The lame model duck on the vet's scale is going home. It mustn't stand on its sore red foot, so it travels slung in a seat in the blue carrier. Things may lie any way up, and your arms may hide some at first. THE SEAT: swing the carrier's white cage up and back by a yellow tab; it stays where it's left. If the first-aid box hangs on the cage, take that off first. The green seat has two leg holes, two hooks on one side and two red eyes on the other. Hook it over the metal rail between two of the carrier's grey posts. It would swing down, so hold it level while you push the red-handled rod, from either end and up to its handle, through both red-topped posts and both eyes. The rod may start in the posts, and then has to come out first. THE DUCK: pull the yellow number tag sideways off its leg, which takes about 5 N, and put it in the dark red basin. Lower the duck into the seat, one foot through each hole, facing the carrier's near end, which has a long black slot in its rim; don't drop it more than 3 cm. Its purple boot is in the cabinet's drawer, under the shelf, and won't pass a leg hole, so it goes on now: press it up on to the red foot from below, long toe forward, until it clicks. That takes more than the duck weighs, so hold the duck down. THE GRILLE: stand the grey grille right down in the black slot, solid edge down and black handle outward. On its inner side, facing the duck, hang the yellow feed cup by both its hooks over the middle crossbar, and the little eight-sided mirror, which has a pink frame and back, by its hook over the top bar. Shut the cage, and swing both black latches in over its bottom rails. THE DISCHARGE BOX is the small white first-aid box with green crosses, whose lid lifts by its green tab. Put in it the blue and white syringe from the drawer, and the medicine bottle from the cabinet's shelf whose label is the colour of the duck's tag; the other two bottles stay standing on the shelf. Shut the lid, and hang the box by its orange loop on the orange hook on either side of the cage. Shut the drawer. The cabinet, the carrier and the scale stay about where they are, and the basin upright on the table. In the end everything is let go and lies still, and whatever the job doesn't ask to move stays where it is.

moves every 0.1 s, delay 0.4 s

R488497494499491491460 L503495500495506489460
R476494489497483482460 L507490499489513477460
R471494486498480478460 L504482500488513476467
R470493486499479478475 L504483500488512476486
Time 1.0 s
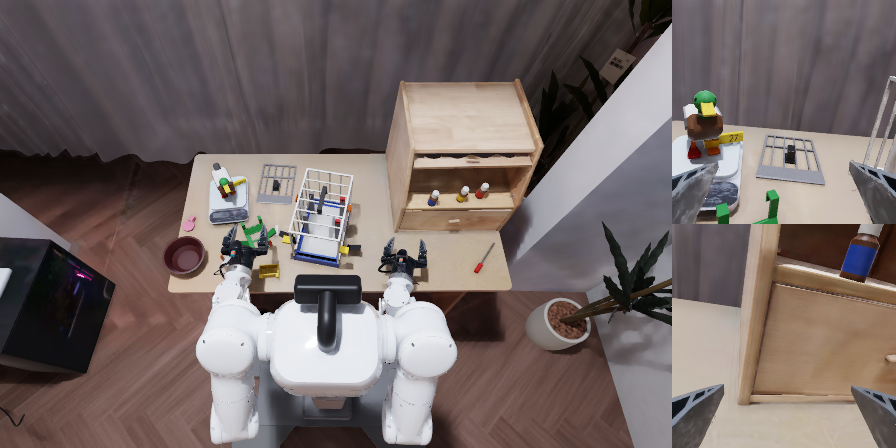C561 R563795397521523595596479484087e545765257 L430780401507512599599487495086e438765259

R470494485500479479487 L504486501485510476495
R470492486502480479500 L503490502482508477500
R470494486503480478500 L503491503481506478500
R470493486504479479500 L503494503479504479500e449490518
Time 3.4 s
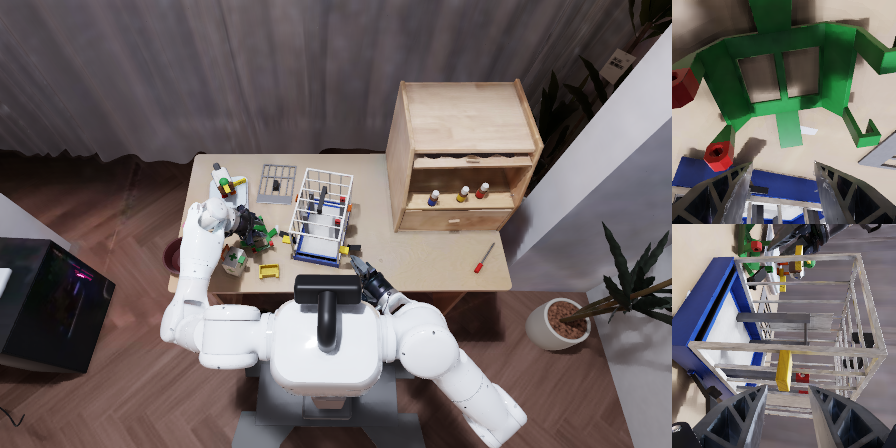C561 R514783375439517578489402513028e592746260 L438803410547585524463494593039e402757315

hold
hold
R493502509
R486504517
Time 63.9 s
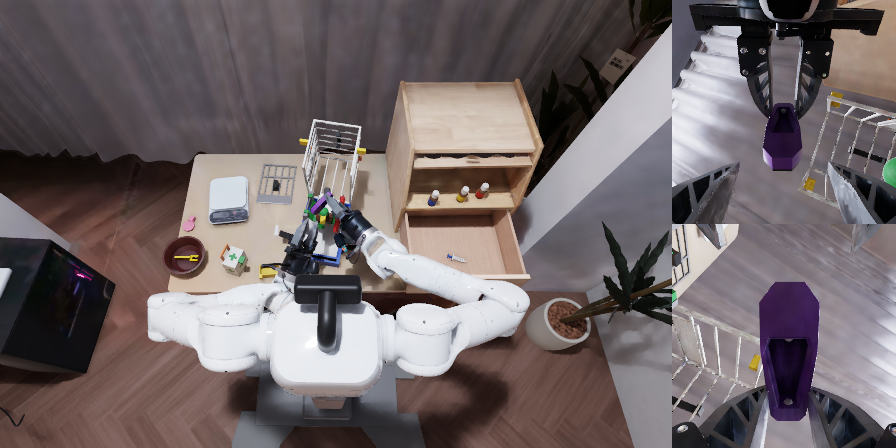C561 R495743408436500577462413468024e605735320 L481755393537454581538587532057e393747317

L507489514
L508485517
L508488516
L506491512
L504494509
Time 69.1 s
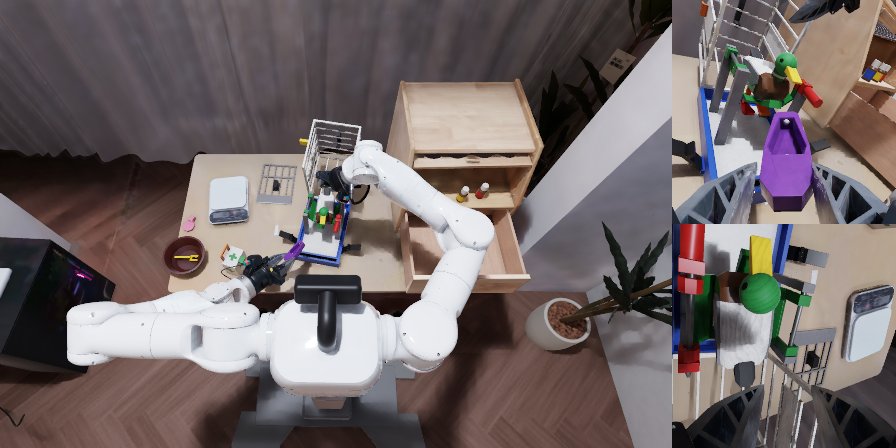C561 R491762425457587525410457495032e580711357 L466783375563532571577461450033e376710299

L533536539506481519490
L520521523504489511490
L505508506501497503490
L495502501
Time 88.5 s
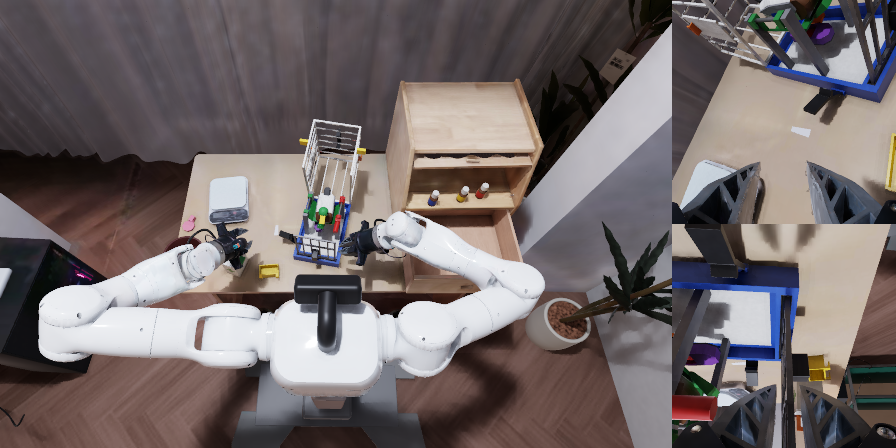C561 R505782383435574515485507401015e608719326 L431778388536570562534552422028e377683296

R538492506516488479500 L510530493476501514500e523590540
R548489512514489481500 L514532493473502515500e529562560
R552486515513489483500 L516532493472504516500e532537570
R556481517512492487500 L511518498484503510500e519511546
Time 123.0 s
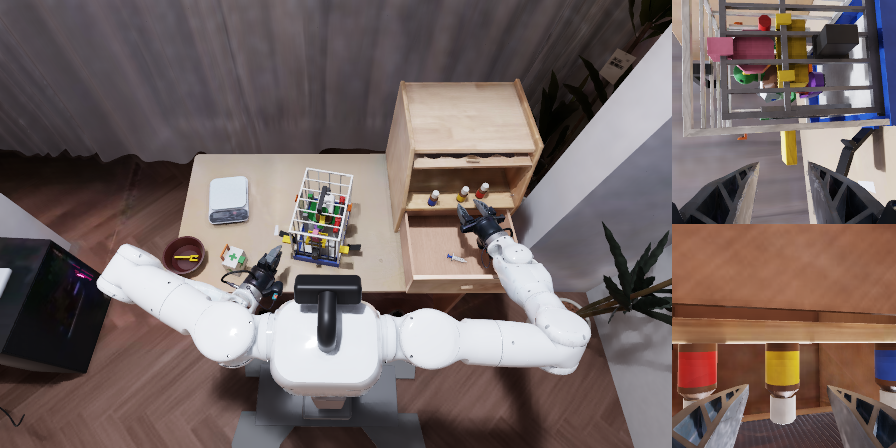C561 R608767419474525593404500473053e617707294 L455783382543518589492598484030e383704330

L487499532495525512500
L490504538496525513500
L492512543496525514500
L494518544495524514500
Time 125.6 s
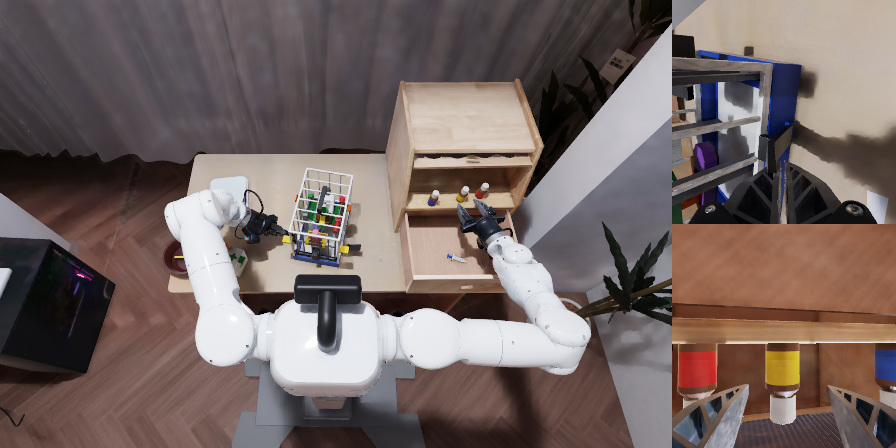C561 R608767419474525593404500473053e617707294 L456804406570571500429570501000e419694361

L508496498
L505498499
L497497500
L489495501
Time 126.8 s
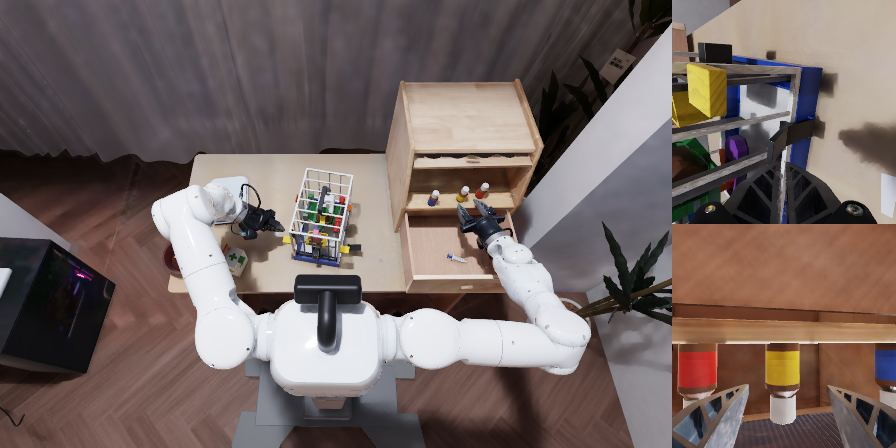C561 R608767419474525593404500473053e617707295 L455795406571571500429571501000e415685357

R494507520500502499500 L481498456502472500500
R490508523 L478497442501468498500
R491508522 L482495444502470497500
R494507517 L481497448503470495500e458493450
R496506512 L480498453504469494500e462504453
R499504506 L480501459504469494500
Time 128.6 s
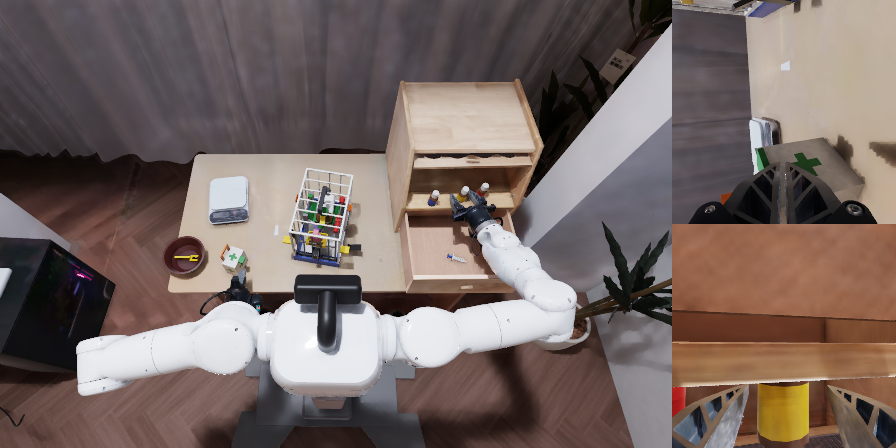C561 R605771431476525594403501475053e616705310 L424800369501536593498593464000e377718283

hold
R500500500500500500460 L498503509
R500500500500500500460 L497507518
R500500500500500500462 L498503520
R500500500500500500473 L499499518500499499500
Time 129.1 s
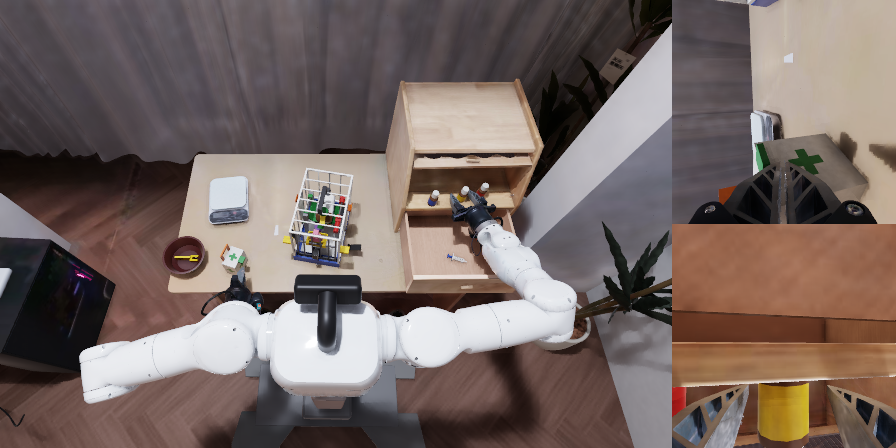C561 R605771431476525594403501475053e616705310 L422800371497535594501594465000e378722280

R500500500500500500473 L501488510
R500500500500500500473 L500479503
L498474502
L494475502e491470512
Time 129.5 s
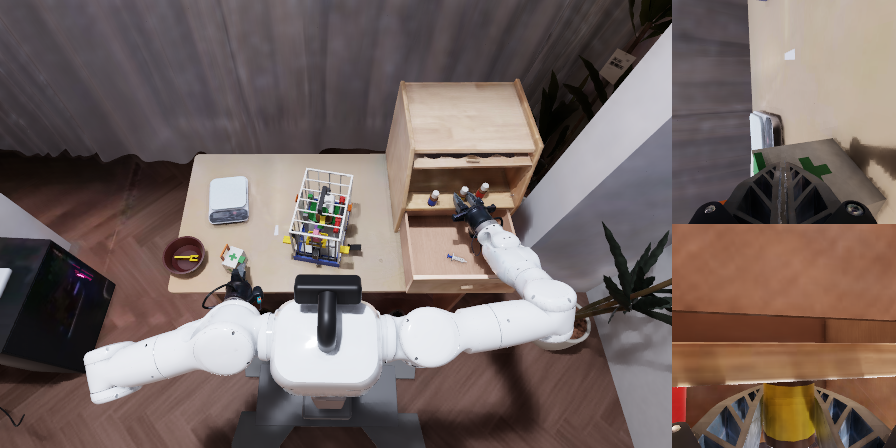C561 R605771431476525594403501475028e616705310 L422801377497535594501594465000e379724281

L490478504e491465523
L486481505
L486486506
L478490504e505494466
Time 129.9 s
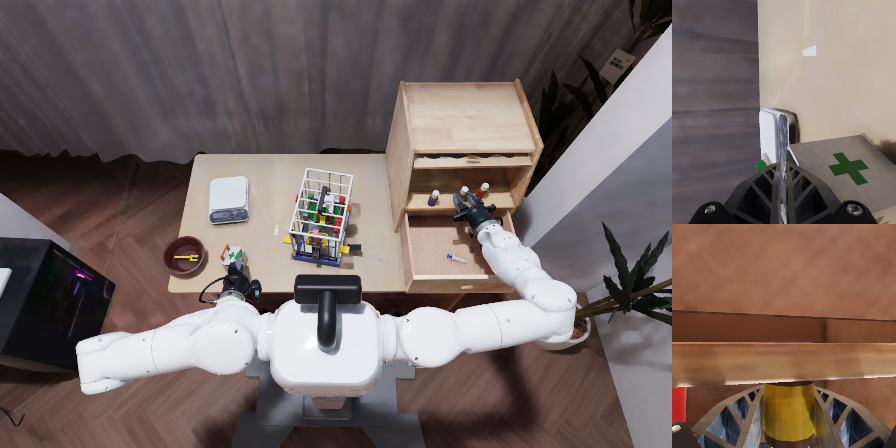C561 R605771431476525594403501475028e616705310 L421795379496535594502594465000e377719284

L480492505
L485496504
L491499502
L496500500
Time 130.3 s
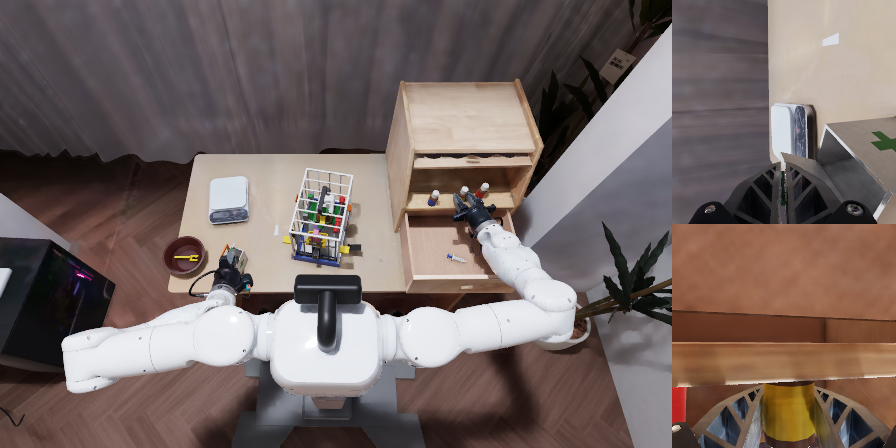C561 R605771431476525594403501475028e616705310 L415787381497535594502594465000e375709284

L503499493
L508498487
L507494480
L504492475
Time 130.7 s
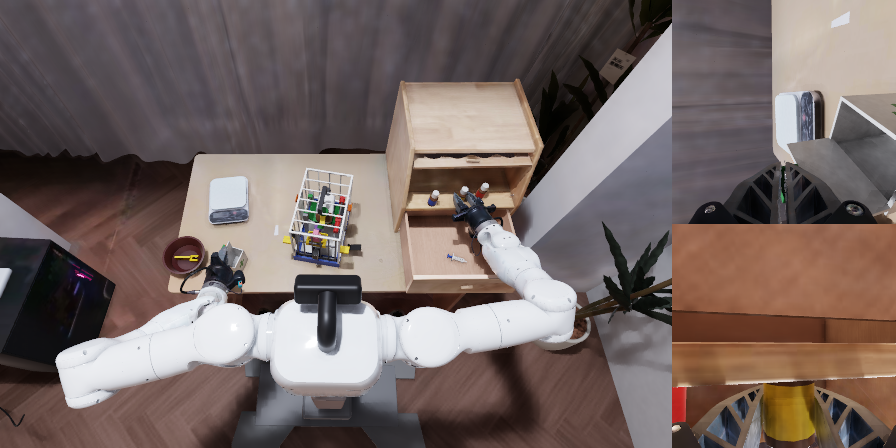C561 R605771431476525594403501475028e616705310 L410785383497534594502594466000e376708277

L501496484
L501499495
hold
hold
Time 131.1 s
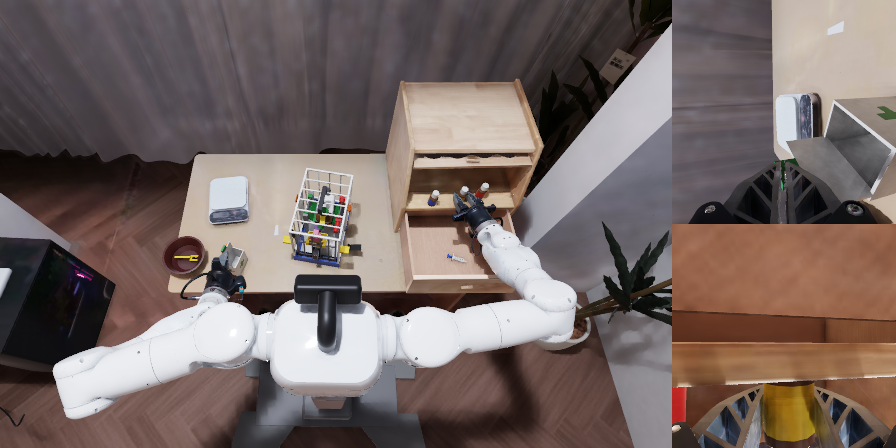C561 R605771431476525594403501475028e616705310 L411783377497534594501594466000e378706273

hold
R500491490 L525490505498506488540
R500483480 L549480510497511476540
R486477470500498495490 L557472513496513472534
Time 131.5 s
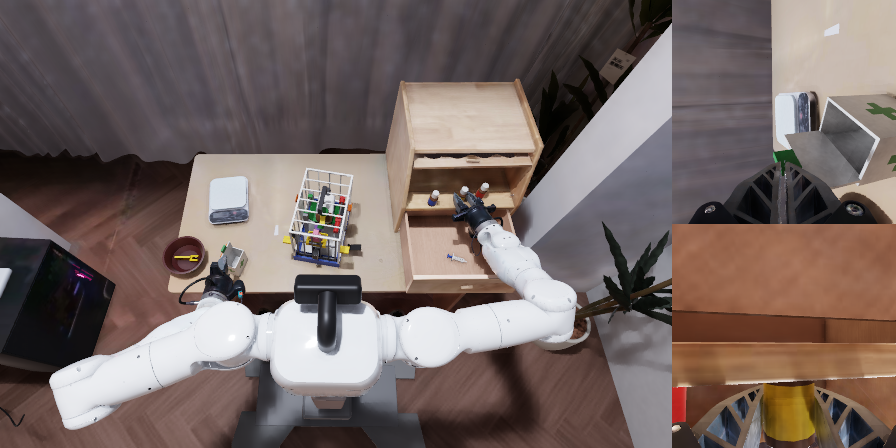C561 R605771431476525594403501475028e616705308 L411782374496534594502594466000e379704268

R470476463498495490490 L556472512495513472514
R457474463498491487490 L555471513494512473500e494498515
R451473465498488484490 L557472513491513474500e490499526
R446476468496485483490 L558473512489514475500
R444479469495483483490e497491483 L556472512489514476500
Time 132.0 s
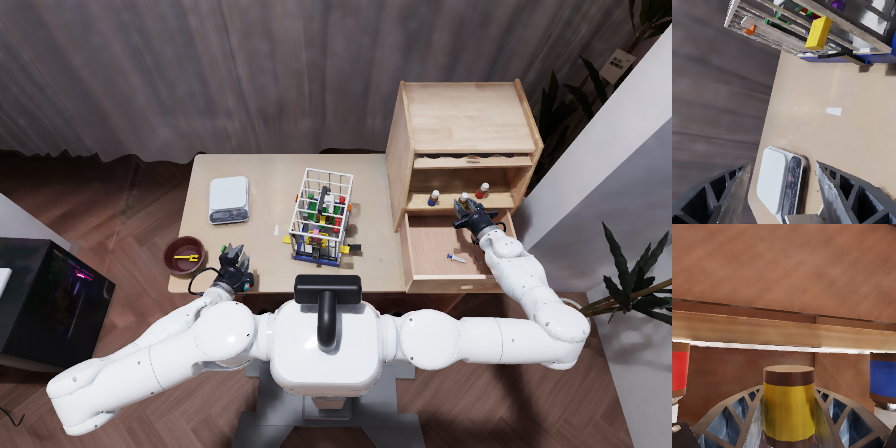C561 R601767420475531592404507471028e617707294 L431775377524538589527586456043e380703267

R441483474495480482490e501486498 L556472512487514477500
R438489477494478482490 L555473513485514478500
R434491483494477485490 L555473513484514479500
R432493487494476487490 L554474513483514481500
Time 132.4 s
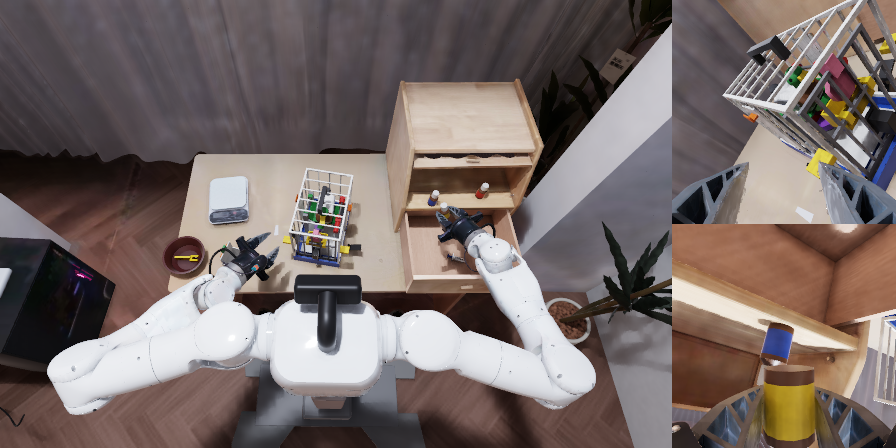C561 R581759406467544583416526453028e615710278 L455765381554536576548561437044e377704278

R432496491495475488490 L554474513482515482500
R432497494496475490490 L554474513481515483500
R432500496496476492490 L530486510490508492500e510504535
R433501499496478494490 L506497505e502508506
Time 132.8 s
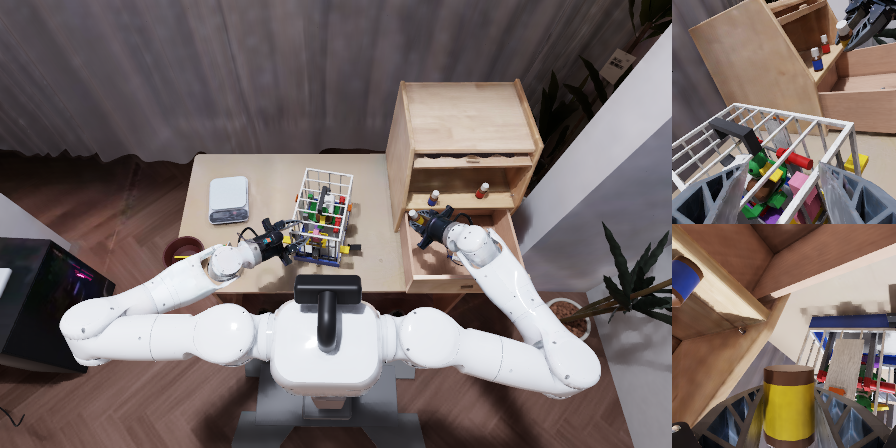C561 R557756397457562566442537427028e616706284 L480754385579530553547524415044e375705300

R434503500496478495490 L498501501
R434504501496479496490e473503568
R460502502498488498490e482508540
R485500500500496500490
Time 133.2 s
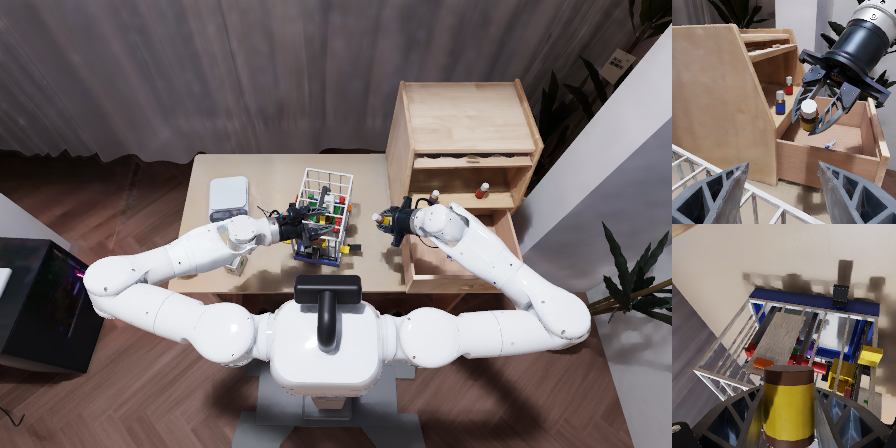C561 R529756395447573543475535410028e616703307 L497746388591524534535499406044e379703321

hold
hold
hold
L509501503498501502500
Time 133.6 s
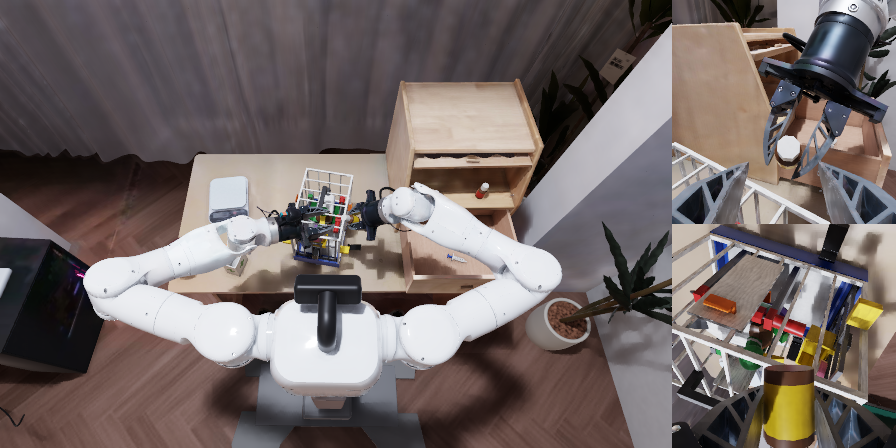C561 R509758395442577527498532405028e609703328 L496746388591524534535499406044e379704320

L518501507497502505500
L520501509499502504500
L518502509
L513505506
L510504504
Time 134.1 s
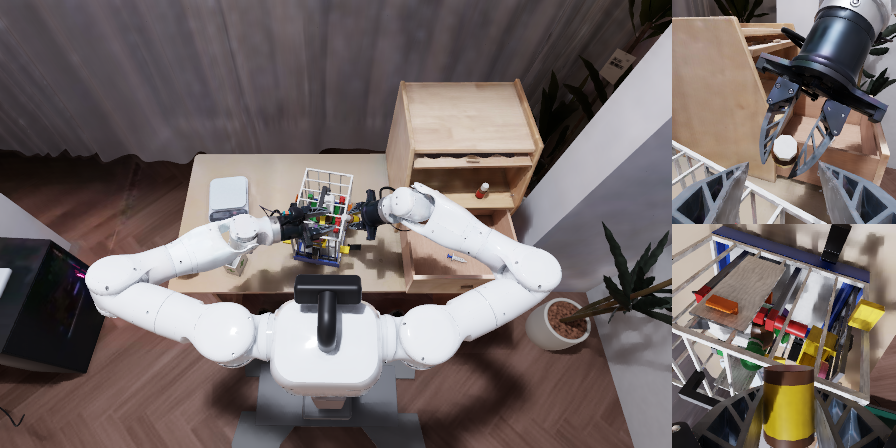C561 R510758395442577527498532405028e609703329 L499747389591527532534498406044e380704323

L504502503
L501500502
hold
hold
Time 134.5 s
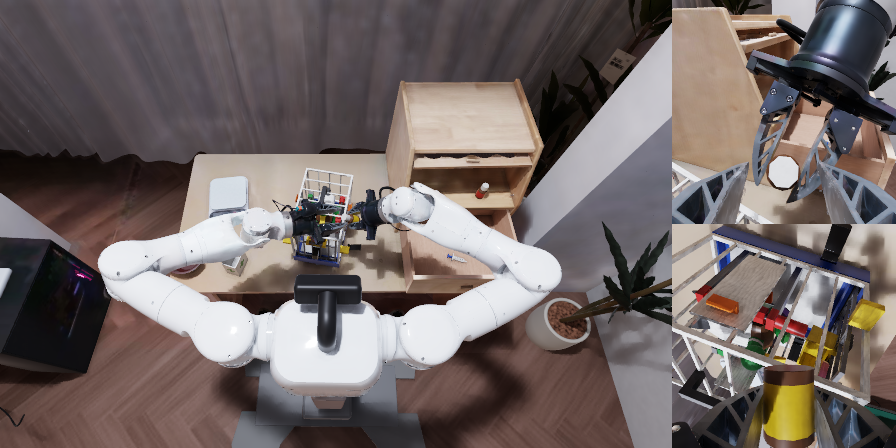C561 R509758395442577527498532405028e609703329 L506748391590529531533498406044e383703330

L500500501500500500460
L500500501500500500460
L500500500500500500470
L501500500500500500481
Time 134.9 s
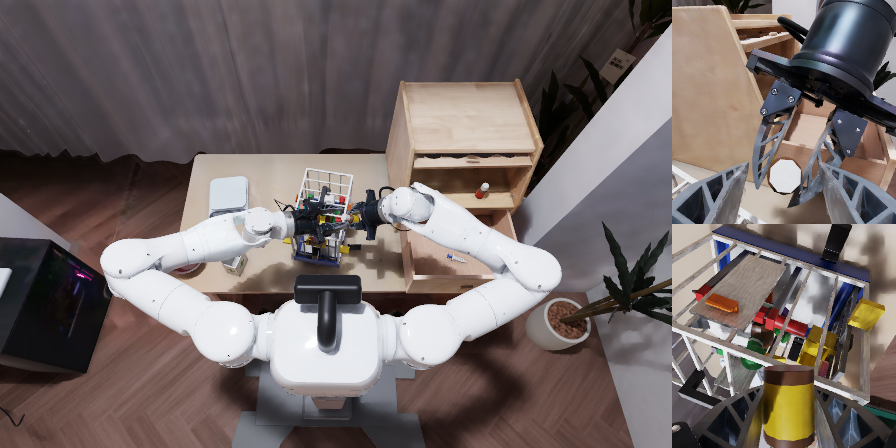C561 R509758395442577527498532405028e609703329 L506748392590529531533498406044e384703332

L501500500500500500481
L500500500500500500481
hold
hold
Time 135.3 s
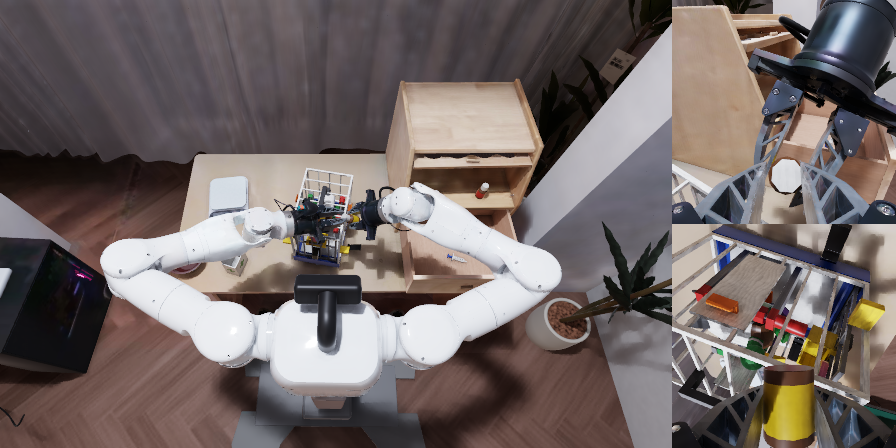C561 R509758395442577528498532405028e609703329 L506748392590529531533498406020e384703332

hold
hold
R500500500500500500514
R500500500500500500508
R500500500500500501505
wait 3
R512486496
R523471490
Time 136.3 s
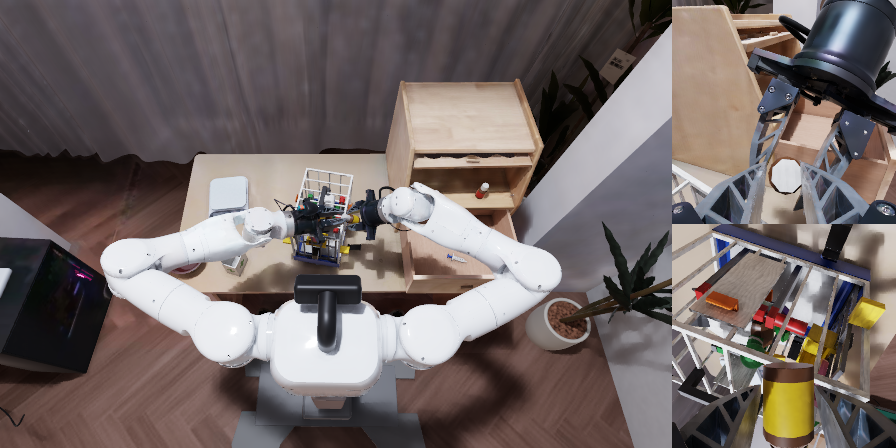C561 R509757395442576527498532405036e609702328 L506748392590529531533498406020e384703332

R539486494498503498500
R550510497495505496500
R556526498493506495500 L481490500491490505490
R558529499493507495500 L461479500482481510490
R559532498492507495500 L456472498482478510490
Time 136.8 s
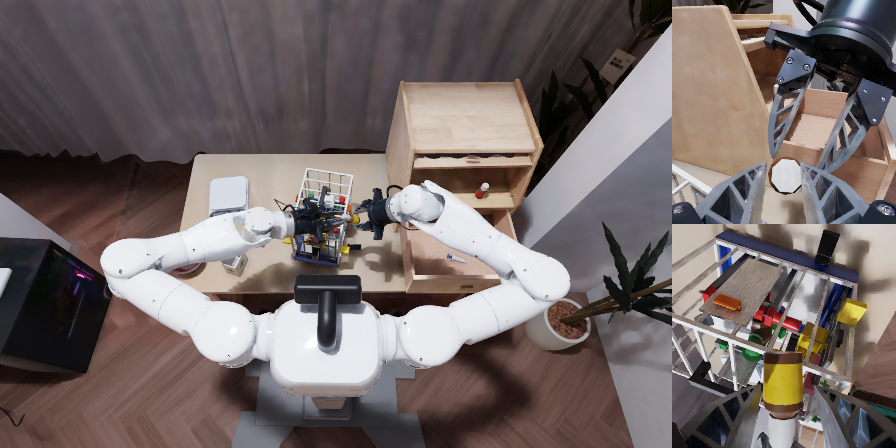C561 R516752392442577527498531405036e612702322 L506748392590529531533498406020e384703331

R559533499492507495500 L458477497483477510490
R559533499493507495500 L457484495483476509490
R559533498493507495500 L456488495485476508490
R559533497492508494500 L454496495486474508490
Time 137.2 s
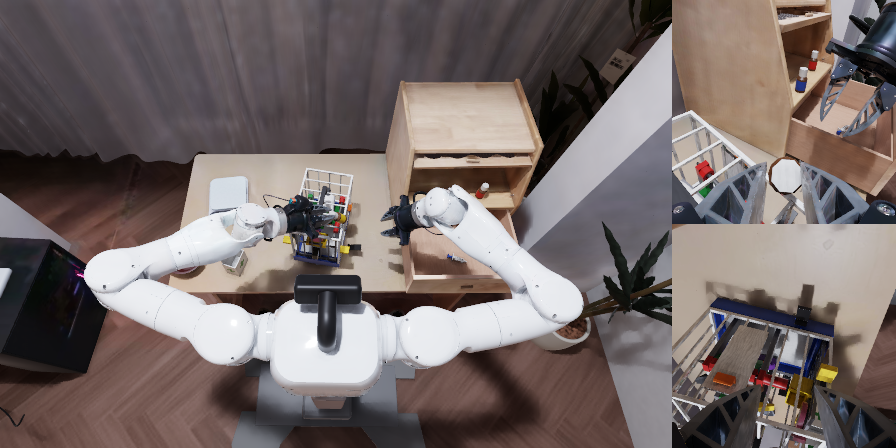C561 R538761390450583523493523403036e615703312 L495744393579545541552485416020e380700323

R559533497493508494500 L454501495487473508490
R559533497493507495500 L453510494488472507490
R560533496493508494500 L452514495489471506490
R559533497493508493500 L452523492489471506490
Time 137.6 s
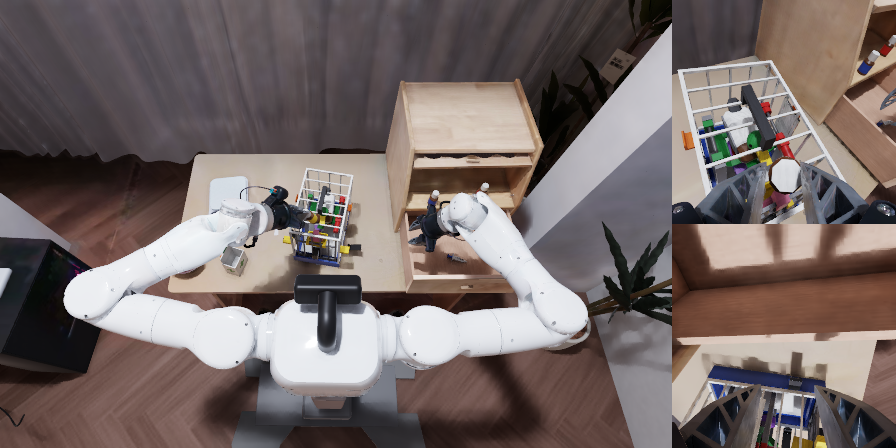C561 R562774389458589518485513402036e616704306 L475740391554567551581475448020e376698312

R557533496493507494500 L451529492491470507490
R558533496494507494500 L450538491492470507490e499510499
R559534496494507493500e497512513 L451543491492471506490e500512501
R535520498496504496500e498510508 L453547491494472506490
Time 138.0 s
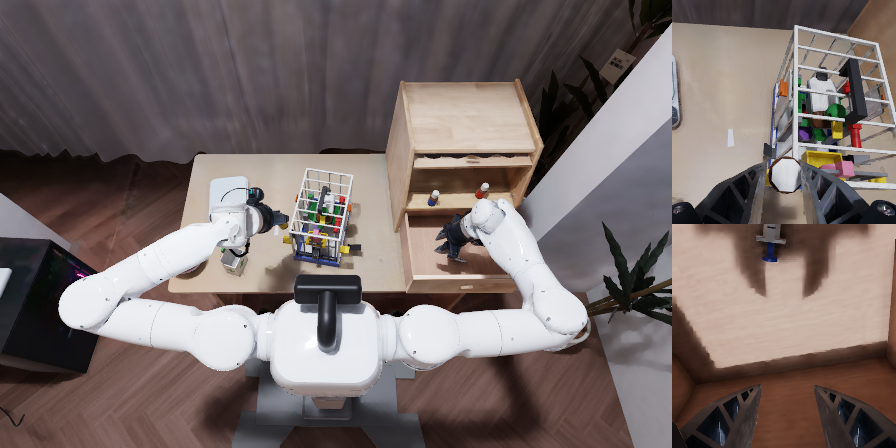C561 R586787388467593514476506403036e617705305 L454745389522581554597478492020e376698309

R508507498 L454549493495473506490
L456553491495475506490
L456553493497476507490
L475532494497487504490
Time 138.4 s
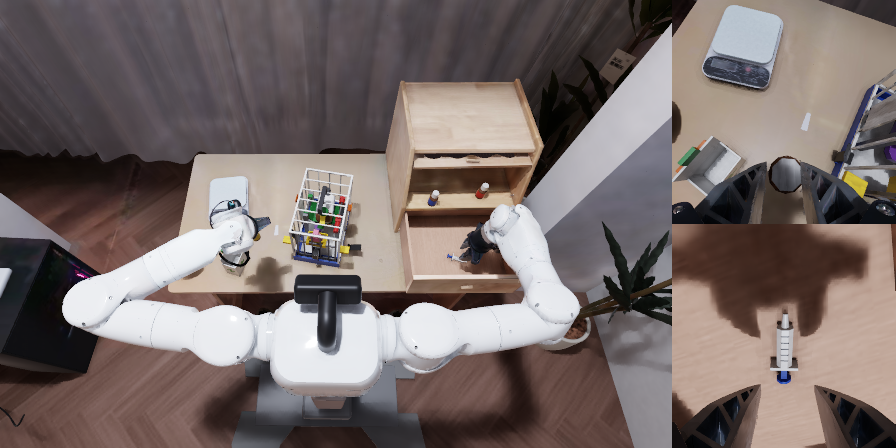C561 R608800387476597509467501406036e616707309 L433760387490587549592489538020e375701309

L492511496498497501490
hold
hold
hold
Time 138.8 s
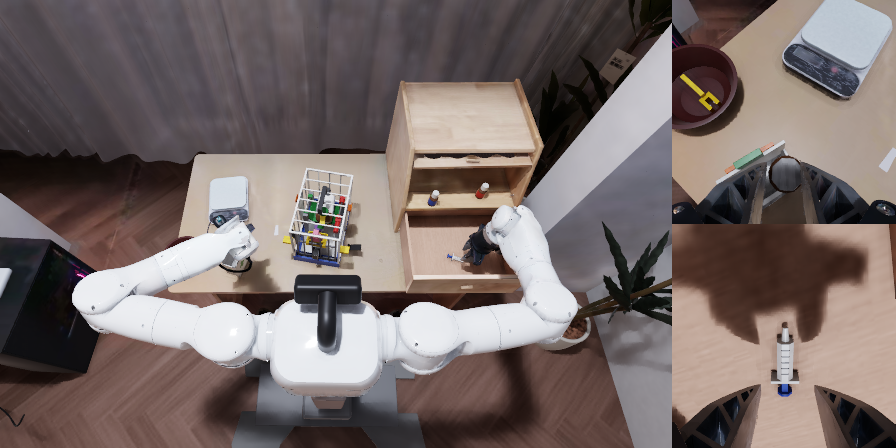C561 R609800386477597508467500406036e616708310 L416779385468587538574498567020e376704313

hold
R500510501500500500504 L501504498501500500490
R500520502 L502507496502500499490
R498524500 L502515496
R497522500 L501521498
R497517500 L500525498
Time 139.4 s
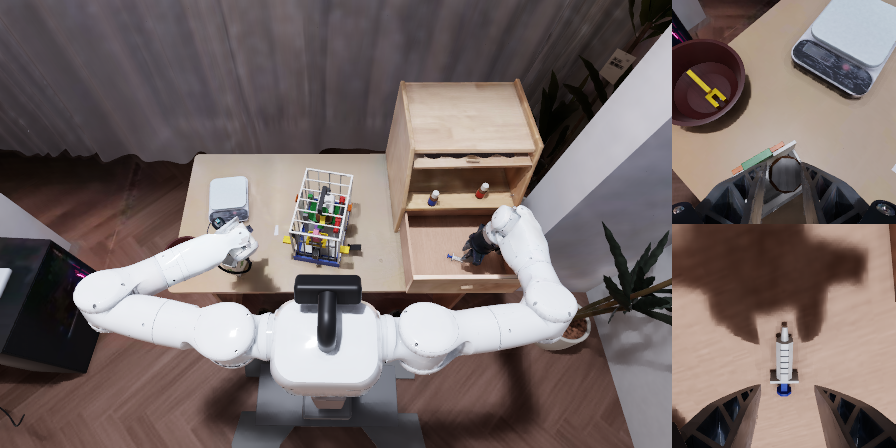C561 R609801387476597508467500406037e615709310 L415780384467587537573499568020e376704313

R498512500 L500526498
R500506500 L499525499
R501503500 L499524499
R501501500 L499518499
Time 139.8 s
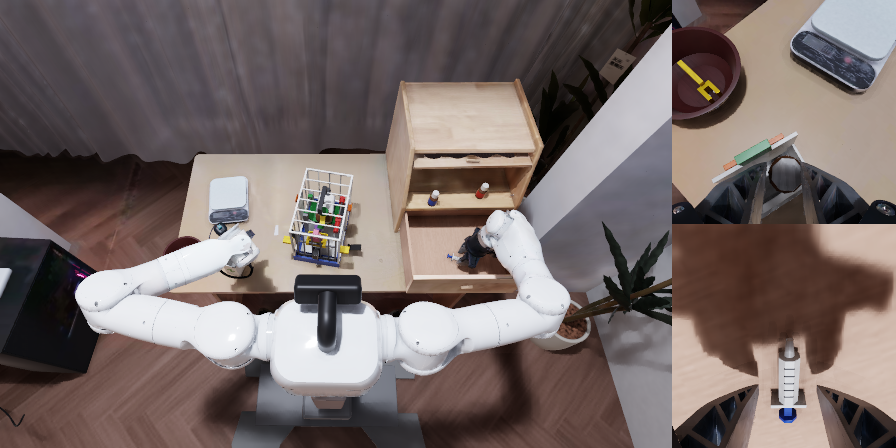C561 R608809387476597508467500406039e614711314 L415787384468586539573497568020e376705313

L500513498
L500507500
L500503500
hold
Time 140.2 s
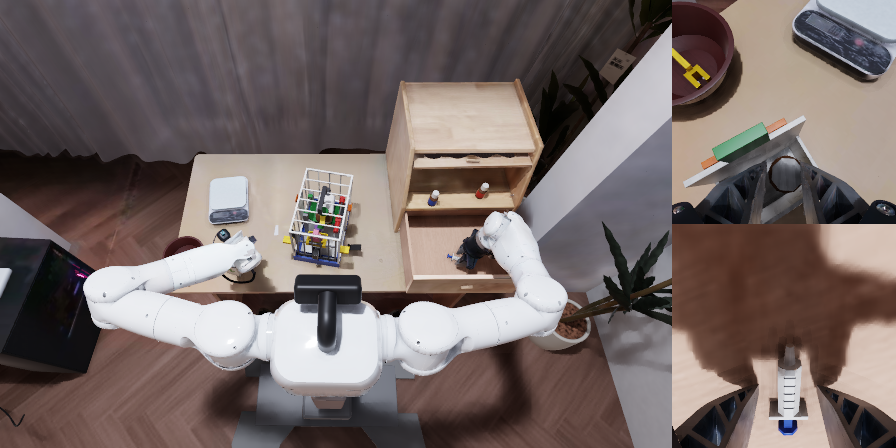C561 R607812387476597508467500406039e614711315 L415796384468586539573497568020e377707317

hold
R500500500501500500461
R500500500500500500461
R500500499500500500476
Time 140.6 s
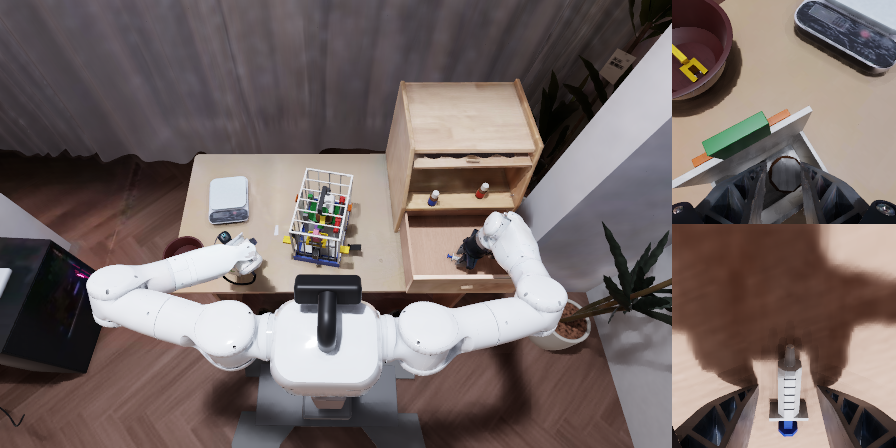C561 R607812387476597508467500406039e614712315 L415799383468586538573497568020e378708318

R500500500500500500488
R500500500500500500488
R500500500500500500488
hold
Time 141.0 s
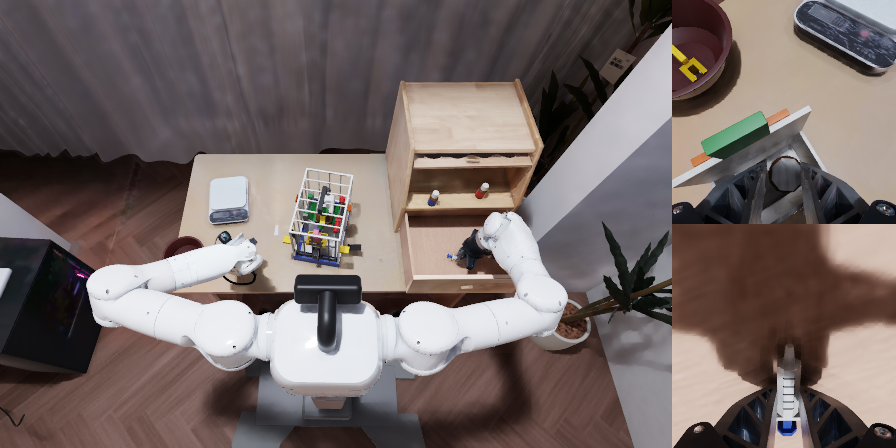C561 R607812387476597508467500406013e614711315 L415799383468586538573497568020e378708318

hold
hold
hold
L500500500500500500514
L500500500500500500508
L500500500500500500505
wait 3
R500485500 L509482494501502499500
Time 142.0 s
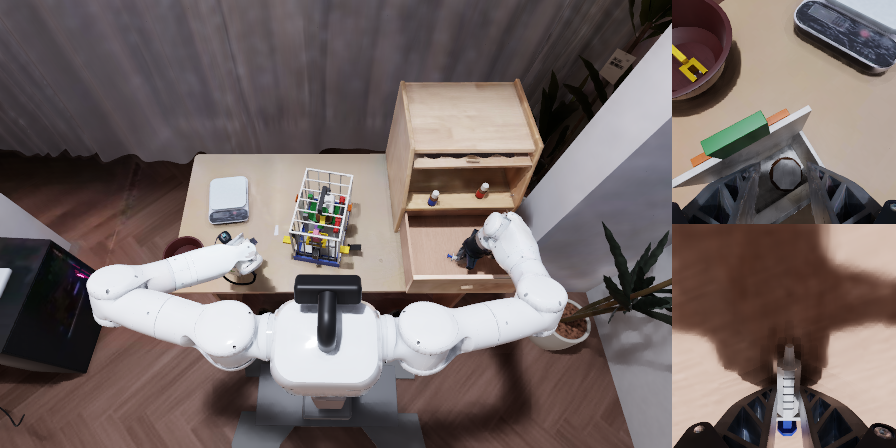C561 R607812387476597508467500406013e614711315 L415799383468586538573497568028e378708318

R500470500 L519464489502504498500
R482461507506495502490 L536456501505515492500
R462460510510490504490 L547458512507525486500
R451462511511488504490 L547457515510526485500
R450463512512488504490 L547457515511526486500
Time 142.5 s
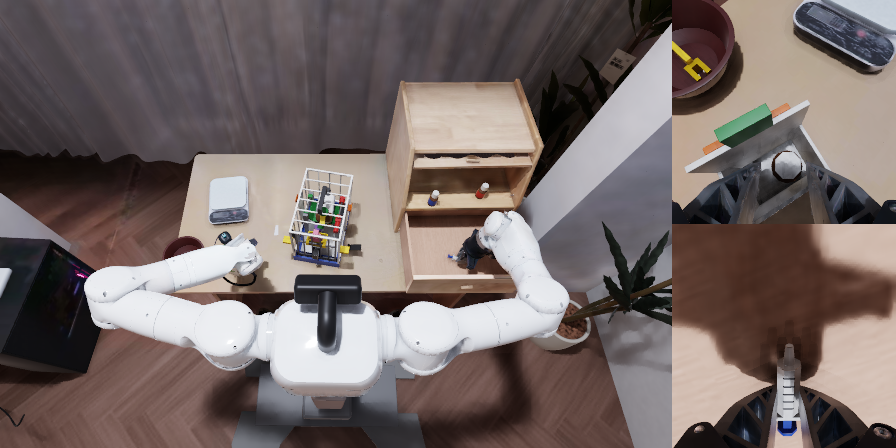C561 R607808387476597507467499406013e615710313 L417795381469587539574497567028e377707315

R448464511513487505490 L547457515513526487500
R448464510513487505490 L547457515514525487500
R447465509512488505490 L546458514515524488500
R446465509512488506490 L545458515517524488500
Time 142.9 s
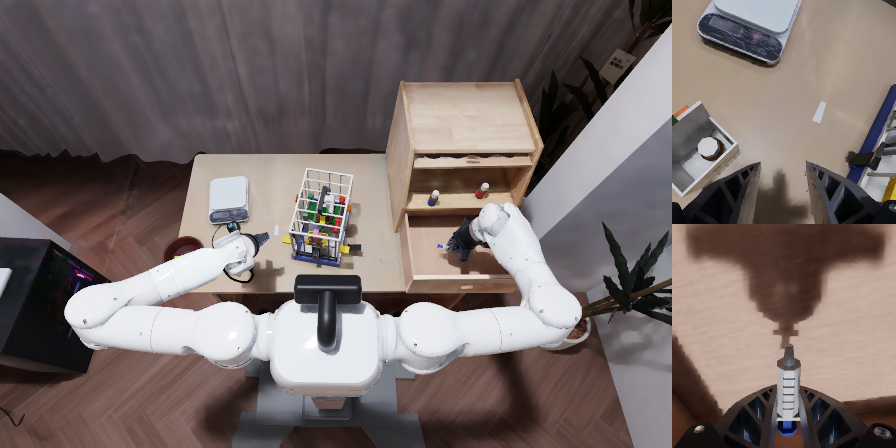C561 R595795390471595514477508403013e616707307 L434780385497585552588478541028e375704305

R446466509512488506490 L544459515518522488500
R445467509513488506490 L544459515518521488500
R443468508513488507490 L545459514519521488500
R443470507512489508490 L544459515521520488500
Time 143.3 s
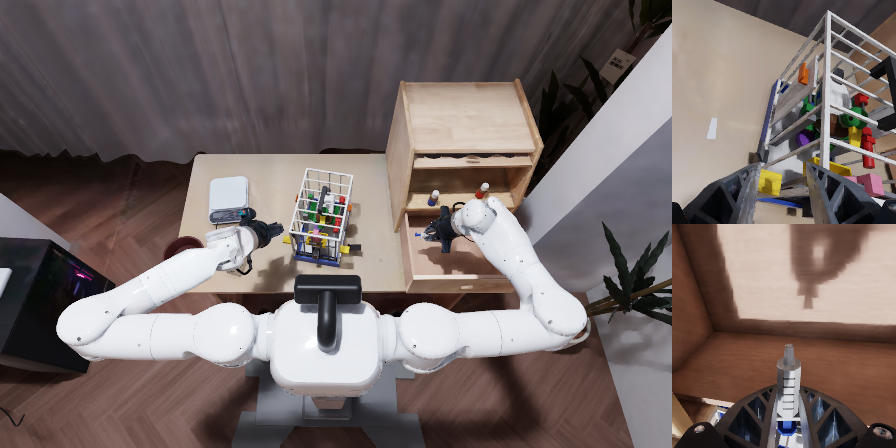C561 R570779395460588526496526404013e617706305 L458760391540568562588454493028e374703299

R442471508512489508490 L524478509512511493500
R441471508513489508490 L504498503e501505504
R441472508513489508490e493511521
R441474507512490509490e491514524
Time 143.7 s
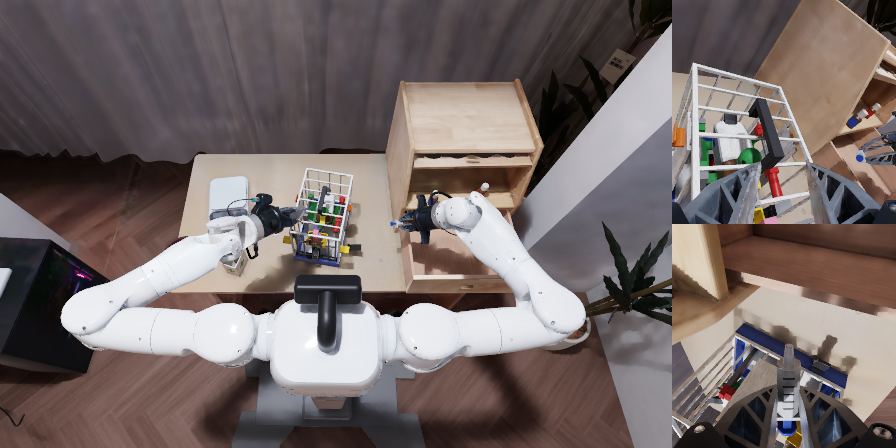C561 R548766398448578533507543410013e616706308 L478742396571539559569447452028e375703304

R439478507512491510490
R439479507512490510490
R439480508513490511490
R441481510513492511490
